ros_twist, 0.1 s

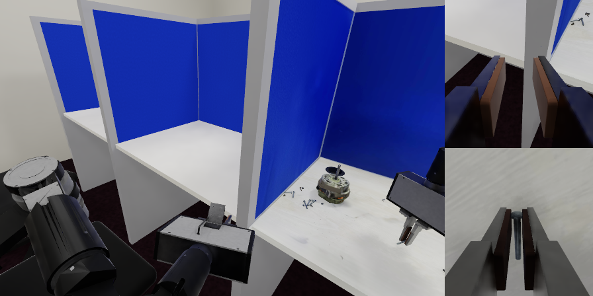R 516 -508 36, 0 0 -100, -97 -26 0, 7. L 476 -22 139, 88 -24 -41, -27 -96 -1, 17. Base. Camera 123 -2 472, 91 -4 -42, -3 -100 3

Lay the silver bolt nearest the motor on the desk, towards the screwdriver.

right_twist: {linear: {x: -0.055, y: -0.045, z: -0.066}, angular: {x: 0.00, y: 0.00, z: 0.00}}
right_gripper: {position: 0.000}
left_twist: {linear: {x: 0.000, y: 0.000, z: 0.000}, angular: {x: 0.00, y: 0.00, z: 0.00}}
left_gripper: {position: 0.017}
cmd_vel: {linear: {x: 0.000, y: 0.000}, angular: {z: -0.01}}
